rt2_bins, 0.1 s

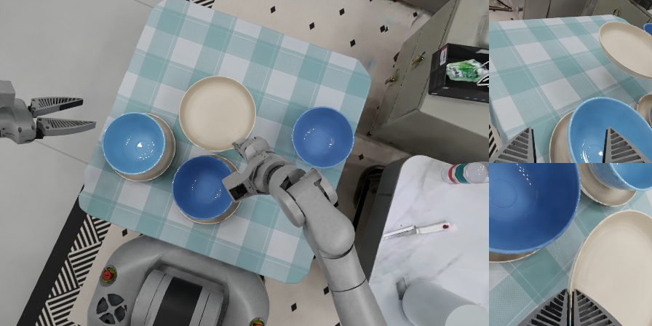R 636 -15 139, 26 45 -86, 55 66 51, 3. L 582 368 175, 46 -58 -67, -55 -78 30, 70. Camera 526 -60 976, 9 2 -100, 32 -95 1

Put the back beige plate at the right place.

0 128 128 128 128 128 128 255 128 128 128 128 128 128 103
